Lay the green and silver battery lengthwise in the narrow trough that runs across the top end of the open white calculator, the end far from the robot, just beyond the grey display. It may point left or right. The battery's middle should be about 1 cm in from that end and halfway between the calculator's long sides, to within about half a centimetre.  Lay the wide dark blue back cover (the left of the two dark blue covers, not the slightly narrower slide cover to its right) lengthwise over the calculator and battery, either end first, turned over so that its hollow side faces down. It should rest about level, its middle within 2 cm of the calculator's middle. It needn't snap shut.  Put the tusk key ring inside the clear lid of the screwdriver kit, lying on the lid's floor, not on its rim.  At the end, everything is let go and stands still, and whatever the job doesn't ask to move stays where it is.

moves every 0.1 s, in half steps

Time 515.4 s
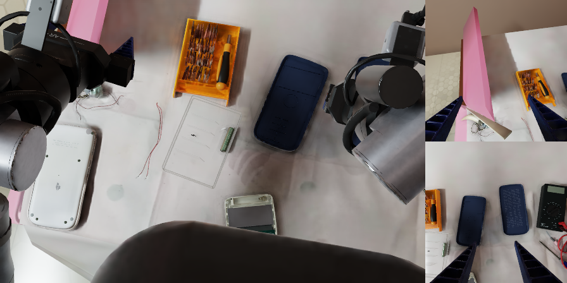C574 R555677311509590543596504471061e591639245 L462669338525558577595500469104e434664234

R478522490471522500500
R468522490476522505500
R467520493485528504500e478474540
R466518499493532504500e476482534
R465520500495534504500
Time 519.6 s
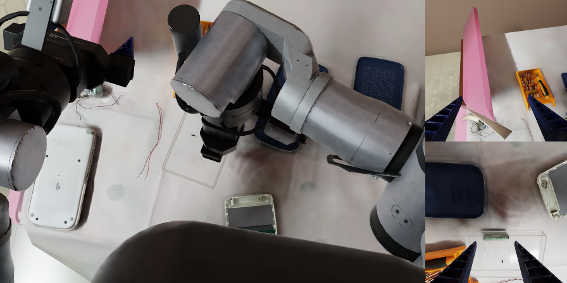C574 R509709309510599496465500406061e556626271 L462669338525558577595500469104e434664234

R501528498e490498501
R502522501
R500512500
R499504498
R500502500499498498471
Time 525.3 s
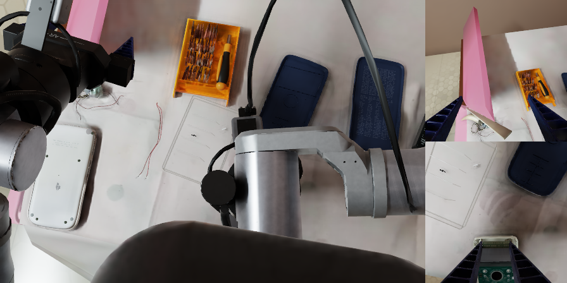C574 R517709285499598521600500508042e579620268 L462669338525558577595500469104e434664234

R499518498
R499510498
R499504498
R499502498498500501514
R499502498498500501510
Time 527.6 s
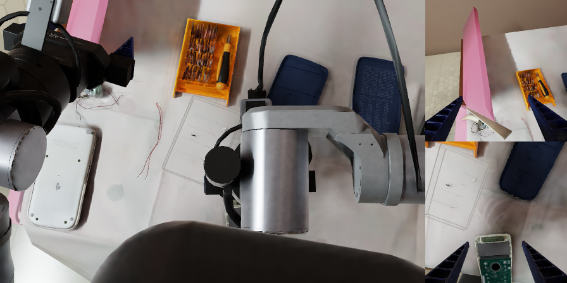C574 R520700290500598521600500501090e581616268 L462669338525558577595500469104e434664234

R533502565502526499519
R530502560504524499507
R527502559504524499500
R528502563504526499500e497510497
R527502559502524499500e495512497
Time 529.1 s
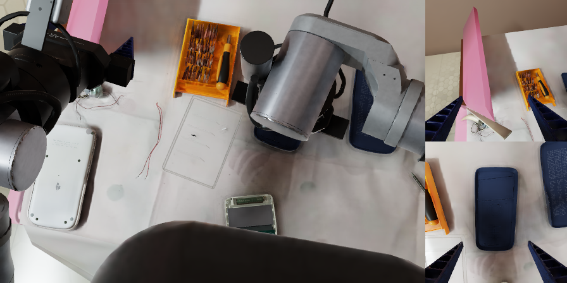C574 R532702316509597523593500464103e579617269 L462669338525558577595500469104e434664234

R506500515
R503498510502504499500
R502498506
hold
hold
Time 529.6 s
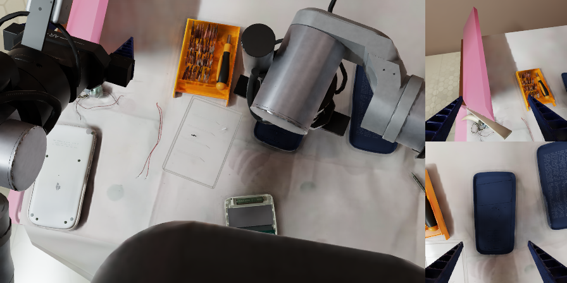C574 R533702318510597523592500461103e578618269 L462669338525558577595500469104e433664234

hold
R501510502500500500491
R499518502500500500491
R500530500500500500495 Le462492505
R501538502 Le448490507
R502538499
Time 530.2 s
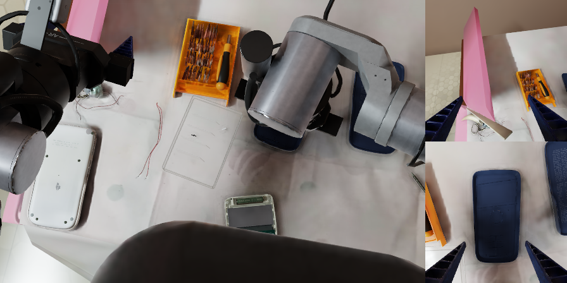C574 R532708319510597524592500462095e577620268 L462669338525558578595500469104e428663235

R502534499
R501530498 Le466490506
R501528498 Le458488506
R501516498 L515498494494504495460
R503506497 L532496489490506488460
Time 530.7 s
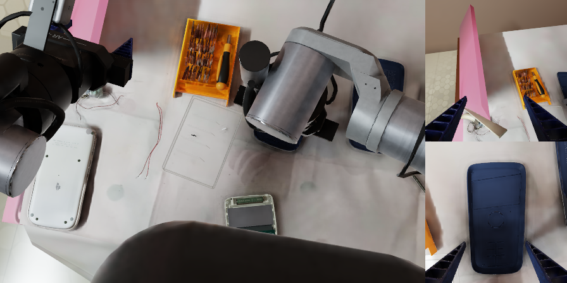C574 R532713319510597524592500461095e575623268 L465669337528559575594497467081e423661237

R502502499500498500476 L546488487487510483460
R502502499500498500476 L559488481483512476463e494492535
R502502499500500500486 L563484482482512474475e494490535
R502502499498500499491 L563488480480514475490
R503486497500500500491 L565492479480514475500
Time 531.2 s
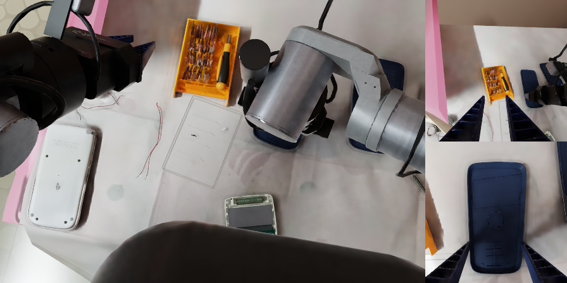C574 R533713319510597524593500462080e576622268 L481666331550562560586470459035e423660244

R503472497500500500491 L564498477480512475500
R503456497503496503490 L564508475480512473500e505498509
R503448497508492506490 L563514473480512473500e497498503
R509452489515486510490e564492471 L561522472478514475500
R510458483518478513490e577496457 L562522470478514475500
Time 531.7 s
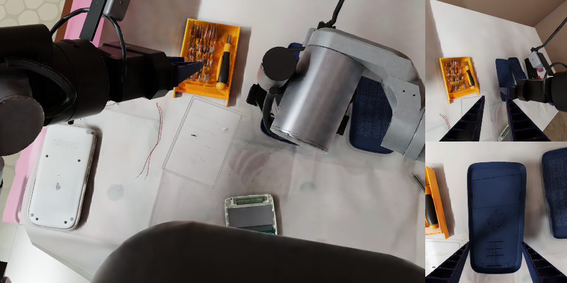C574 R535702317503595532595507470080e586619264 L498668324571556542570443458035e426660246

R509464474519476515490 L563520472480512473500
R510462478521476515490 L564520471480514473500e502500499
R512464476519476515490 L563524472478514473500e495498506
R512466478519478515490 L557524473479512477500
R506480486511488509490 L537514483488508487500
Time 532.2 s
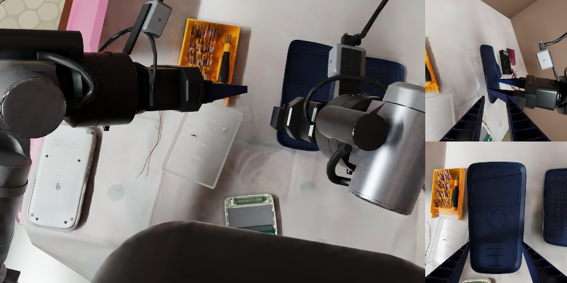C574 R538694313483587546597523492080e604614250 L513673317587544523550422463035e429661245

R506484486510488507490 L533510486490506488500
R505478488513486509490 L536508488490506486500e495496510
R510482485511488509490 L535512486490506486500e489494513
R504486491508492506490 L521512492494506493500
R508488491506494505490 L520510496495504497500
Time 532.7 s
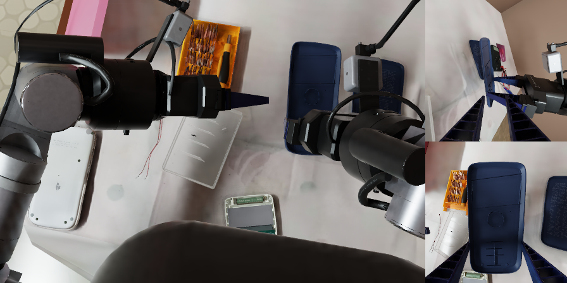C574 R539689310473581552595530504080e611611242 L521675314592537516540415467035e429660247

R504486493508492506490 L519506501
R507490494506492505490 L520506498499502496500e492494509
R502492493505494503490 L516504499e484492511
R505492494505496503490 L510508499
R502492493504496505490 L512504499498500499500
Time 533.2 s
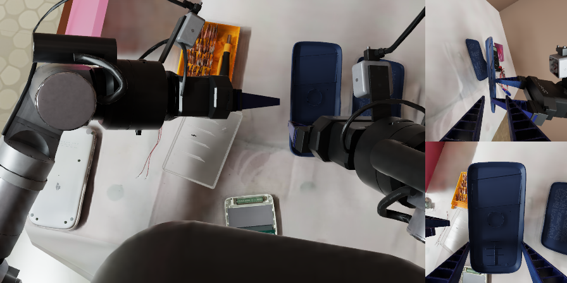C574 R540687309467577554594533512080e614608237 L525676314592535515538414467035e428659249

R505492494503496503490 L511504501
R503494495503496503490 L512504499
R501496496 L508502500e492494509
L504500501e488494510
hold
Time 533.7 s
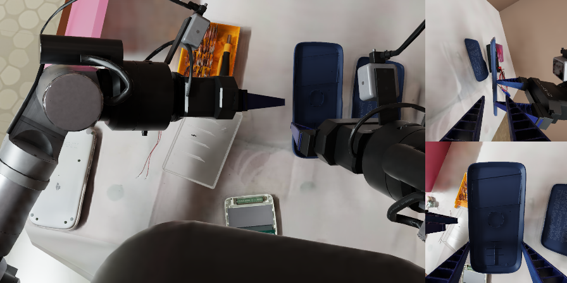C574 R541686308464575555593534514080e615607235 L526677313593535515538413468035e428659250

hold
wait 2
L509504502
L518508503500502500500
L530512504
L539514505498502501500
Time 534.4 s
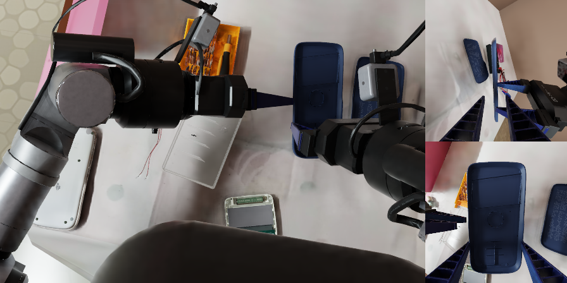C574 R541686308464575555593534514080e615607235 L531679314593535514538413468035e430659252

L545516504e518492526
L546516508e517490529
L526514503500502500465
L508504500500502500465
L500500500500502500479
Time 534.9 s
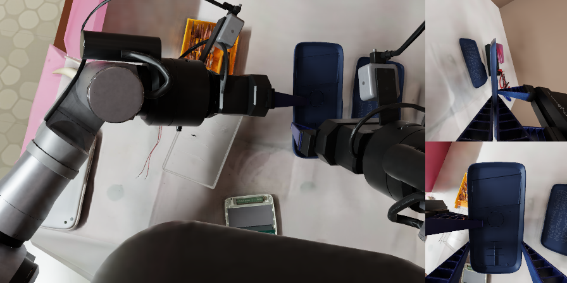C574 R541686308464575555593534514080e615607235 L537681315593535513537413468007e434658256

L500500500500500500494
L499500498500500500494
L499500498500500500494
R500500500500500500524
R500500500500500500524
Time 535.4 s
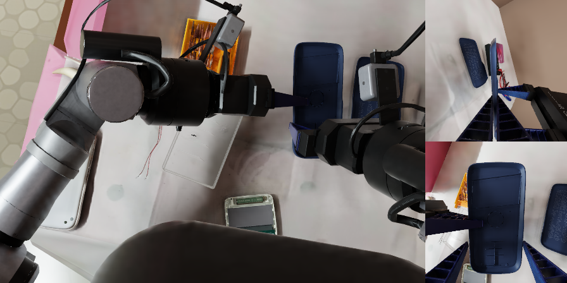C574 R541686308464575555593534514094e616606235 L537682315593535512537413468007e434658256

R500500500500500500516
hold
hold
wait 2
R512474490
R522448481
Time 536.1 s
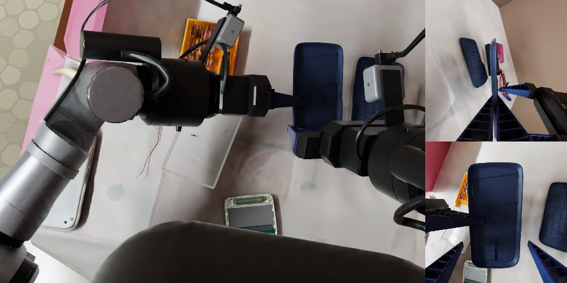C574 R542682306464576554593535513102e617603233 L537682315593535512537413468007e433658256

R518454489
R516454489 L500500500470490496494
R522444483 L500500500441478492494e495496506
R525438485 L502500501437476491494e493496506
R521442494499498498500 L501504502424472491494
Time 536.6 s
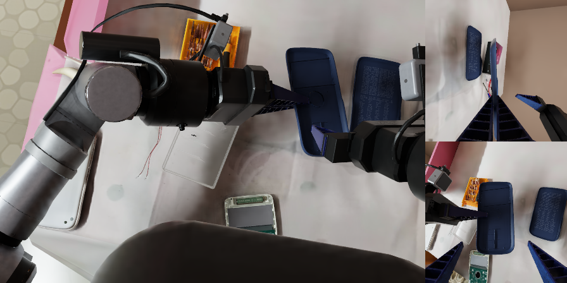C574 R548669302464576554593535514102e619591226 L537681315593535512534407512007e433658256

R520444505 L501502502409466489494
R516456527496498499500 L500500500405464488494
R510472541491498498500 L500502500407464487494
R505476553493500498500 L500500500406464485494
R504476551494500500500 L500500500404466486494e494502493
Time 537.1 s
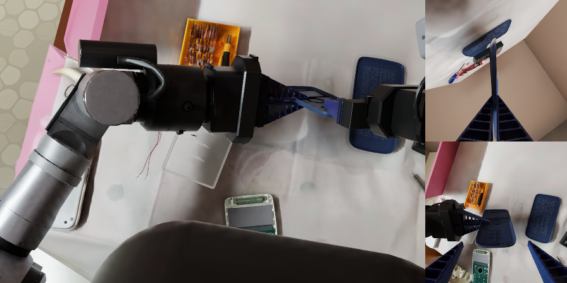C574 R550661309463580548593534514102e618587230 L538681315593535512506453588007e435659253

R501486548494500500500 L500500500404466486494e489500497
R501494546494500500500e485528542 L500502500407464489494
R490514536e486536539 L499502498409466489494
R487530529 L501498498421470487494
R490530515 L500498500445478491494
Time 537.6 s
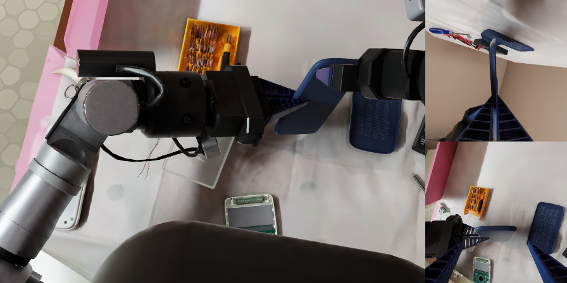C574 R548663318463581545593535513102e615593239 L537681315593535512476532592007e435660250

R493526510 L502498499461486495494e485496506
R493524510 L502498501465488495494e479492514
R493524506 L500500500472490498494
R495520506 L501498498478492496494
R495516504 L500500500482494497494
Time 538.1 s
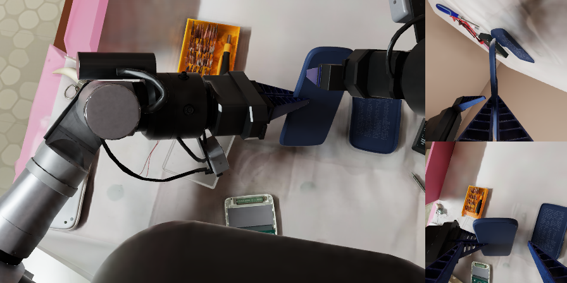C574 R546668320463581545593535513102e613597242 L537681315593534512469557576007e433659251

R497514503 L500500500485494498494e488494508
R497512503 L501500502485494498494e486494510
R497512505 L502500499485494498494
R497514505 L502498499485494498494
R501510502 L500498500491498498494
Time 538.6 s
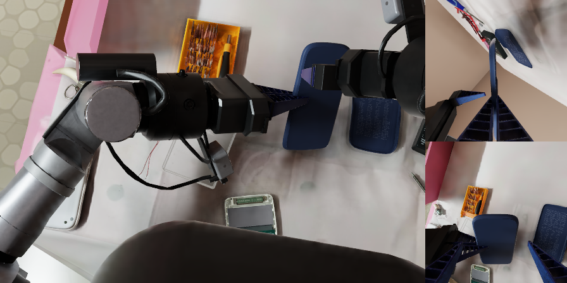C574 R545670321463581545593535513102e612599243 L537681315593534512466567566007e431659252

R502506499 L500500500457484494494
L500502500416468489494e498500499
L502498499448480492494e496498501
L502500499491496498494
hold
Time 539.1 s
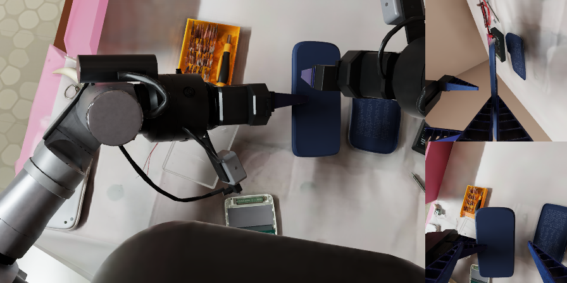C574 R545671321463581545593535513102e612599244 L537681315593534513464588532007e431659251

hold
hold
R495510504
R490522507498500499500
R484532511
R484536515 Le489494512
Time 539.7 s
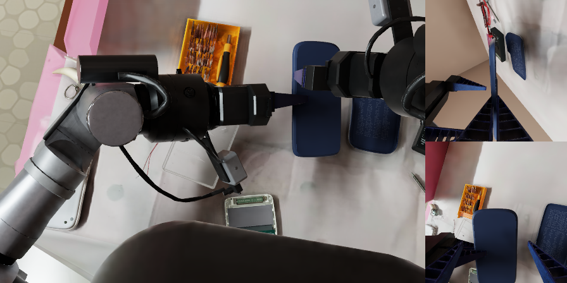C574 R542676323464582544593535513102e610602246 L538681315593534513464587532007e431659251

R485534513 Le487492512
R488532510
R493518506
R499506502
R500500500500500500466
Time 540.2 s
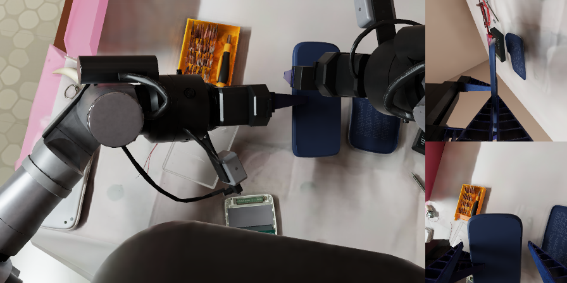C574 R540680325464582544593535512096e608605249 L538681315593534513464587532007e429658253

R500500500500498500466
R500500500500498500479
R500500500500500500490
R500500500500500500490
R500500500500500500490
L500500500498500501532
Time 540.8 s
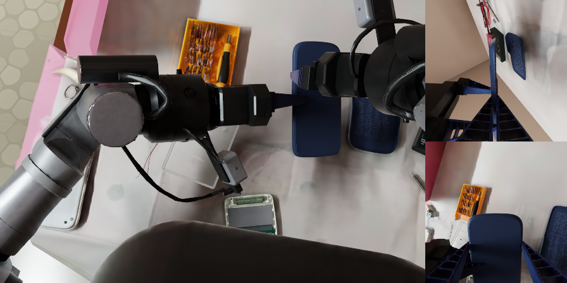C574 R540680325463582544593535513080e608605249 L538681315593534513464587532010e429658253

L500500500498500501532
L500500500500502500524
L498502499501502502505
L498502501
hold
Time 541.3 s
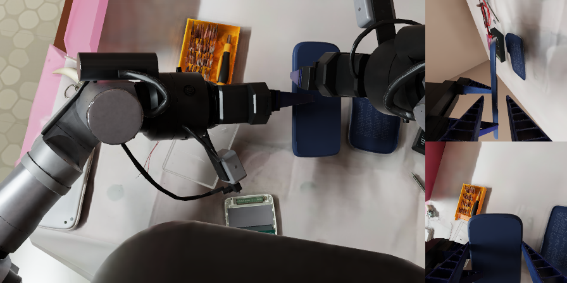C574 R540681325463582544593535513080e608605249 L538681315593535512463587532037e428658253

hold
L472490496
L443480491
L451484495
R494504487499500496490 L456480500503498503500
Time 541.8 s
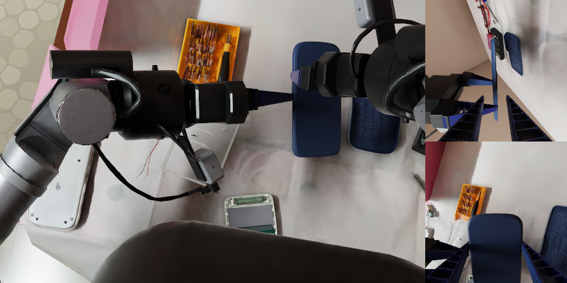C574 R540681325464582544593534513080e608605249 L529677315593535512463587532037e422656252

R488510474496500495490 L445470505502498506500
R482512468494498493490 L439466511504498507500
R480518458493498492490 L445464518505498511500
R474520447493498490490 L449462525506496515500
R471524442490498488490 L451456531509496516500e475476522
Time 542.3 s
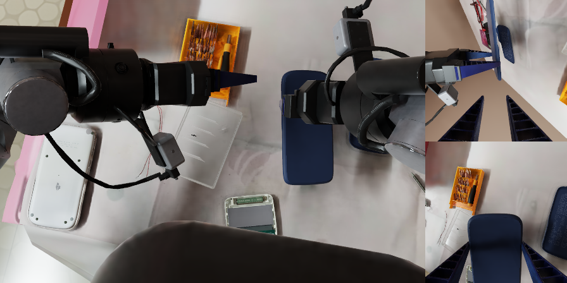C574 R536685314471587539596527510080e606607250 L515669319588544516453582534037e412651254

R480512466494498493490e490518507 L471472517505500509500e491488513
R482514466494498493490e490520507 L472470518505498509500
R478520452493500490490 L460466526504496513500
R468524439490498488490 L450454535509496516500
R479512464494498493490 L471472521505498511500
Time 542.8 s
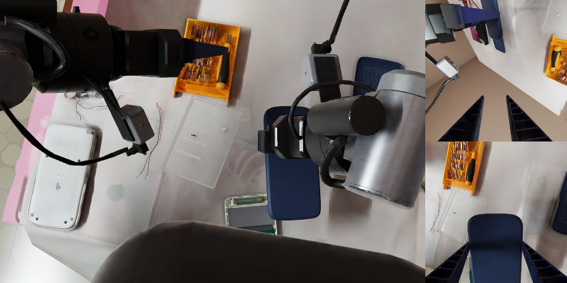C574 R531690303478592532598520509080e602611254 L505660325583553520444575535037e407644260

R482512466494498493490 L473472520505498511500
R480520452492500488490 L459466524506498515500
R470526440490496488490 L449454533509496516500
R481514464494496493490 L470472519505498509500
R483514463493498492490e476526511 L492490507
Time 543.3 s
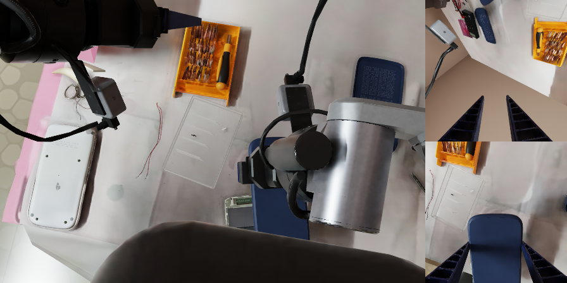C574 R526695292486596526599512509080e596615258 L497653331577560525436567537037e403637264

R477520450492500488490e463536515
R469522444491500490490
R484514465494500493490
R488512472496498495490
R488512472496498495490
